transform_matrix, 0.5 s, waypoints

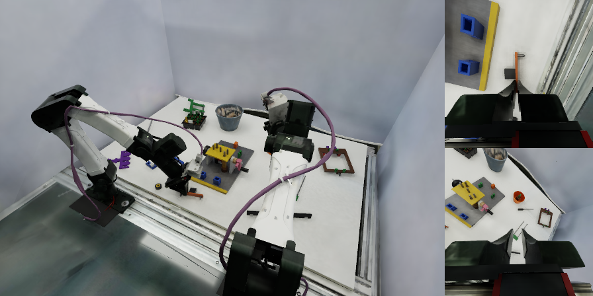R 283 -236 262, 81 40 -42, 56 -75 35, 20. L 143 53 18, 16 -59 -79, -96 -27 1, 4. Camera -290 -340 692, 68 37 -63, 47 -88 -1
right matrix: 0.178 0.555 0.812 0.283 0.522 -0.753 0.400 -0.236 0.834 0.353 -0.424 0.262; gripper: 0.020
left matrix: 0.222 -0.962 0.159 0.143 -0.763 -0.272 -0.586 0.053 0.607 0.009 -0.795 0.018; gripper: 0.004

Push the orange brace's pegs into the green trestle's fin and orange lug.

right matrix: 0.180 0.635 0.751 0.281 0.504 -0.715 0.484 -0.212 0.845 0.291 -0.449 0.259; gripper: 0.044
left matrix: 0.197 -0.966 0.170 0.141 -0.809 -0.258 -0.528 0.064 0.554 -0.033 -0.832 0.034; gripper: 0.000
